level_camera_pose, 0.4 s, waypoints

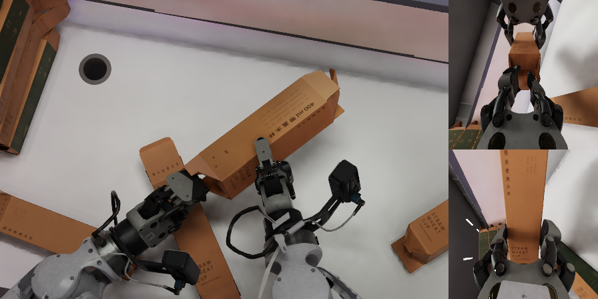R 64 1094 214, -18 36 91, 25 91 -32, 67. L -40 1103 165, 79 0 61, 25 91 -32, 13. Camera 1293, 0 98 20, 100 0 0
R516774304482536591525591468067 L490776291579500561525591468013

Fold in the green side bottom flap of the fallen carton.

R516774304482536591525591468063 L487776287579500562525591468067
